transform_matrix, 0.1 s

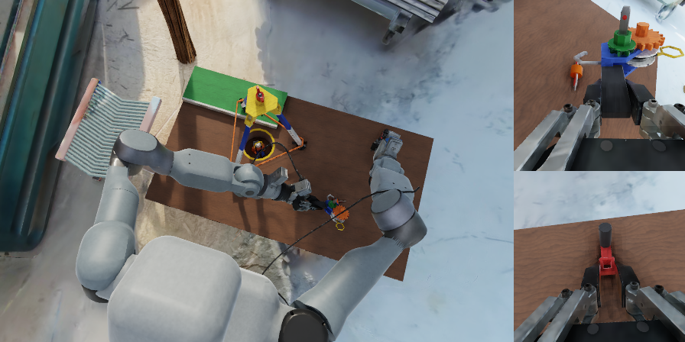R 705 -412 161, 66 -5 -75, -7 -100 1, 16. L 363 -235 258, 8 -85 -52, -85 -33 41, 24. Camera 115 -83 1541, 23 7 -97, 30 -95 0
right matrix: 0.744 -0.069 0.665 0.705 -0.045 -0.998 -0.053 -0.412 0.667 0.010 -0.745 0.161; gripper: 0.016
left matrix: 0.523 -0.849 0.075 0.363 -0.414 -0.330 -0.848 -0.235 0.745 0.412 -0.524 0.258; gripper: 0.024

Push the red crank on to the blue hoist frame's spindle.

right matrix: 0.746 -0.068 0.662 0.704 -0.045 -0.998 -0.052 -0.411 0.664 0.009 -0.747 0.164; gripper: 0.000
left matrix: 0.524 -0.849 0.076 0.363 -0.414 -0.331 -0.848 -0.235 0.744 0.413 -0.525 0.258; gripper: 0.000
